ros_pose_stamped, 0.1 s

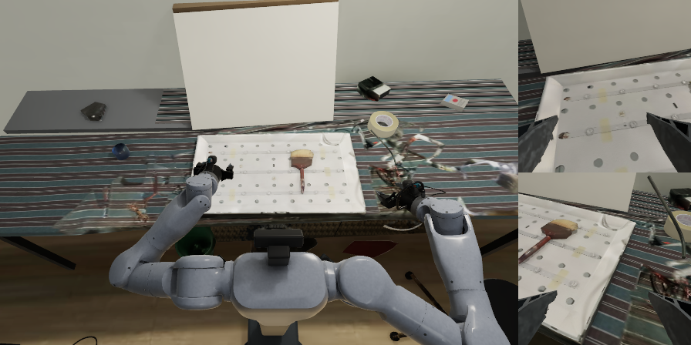R 357 -409 198, 75 28 -59, 37 -93 2, 78. L 459 205 206, 82 -9 -56, -12 -99 -3, 78. Camera -164 27 1131, 54 2 -84, 0 -100 -3
right_pose: {position: {x: 0.3569, y: -0.4086, z: 0.1975}, orientation: {x: -0.876, y: -0.173, z: -0.445, w: 0.074}}
right_gripper: {position: 0.0784}
left_pose: {position: {x: 0.4591, y: 0.2050, z: 0.2060}, orientation: {x: 0.882, y: -0.061, z: 0.467, w: 0.018}}
left_gripper: {position: 0.0784}

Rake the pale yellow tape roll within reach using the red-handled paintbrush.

right_pose: {position: {x: 0.3597, y: -0.4010, z: 0.1938}, orientation: {x: -0.876, y: -0.166, z: -0.448, w: 0.069}}
